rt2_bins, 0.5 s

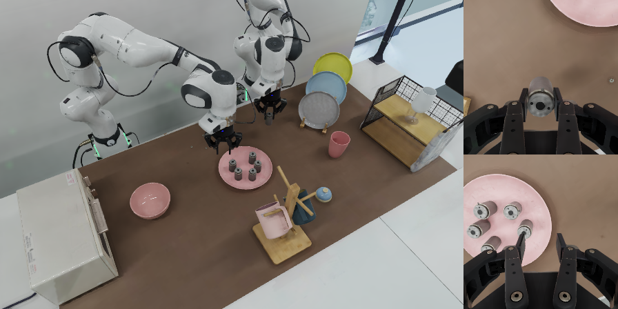R 472 -41 153, 3 -2 -100, -51 -86 0, 44. L 379 232 131, 4 1 -100, -52 -86 -3, 32. Camera 1169 -395 1100, -55 31 -78, 49 87 0

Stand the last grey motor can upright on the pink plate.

0 118 98 155 130 128 134 127 141 90 128 128 128 128 254
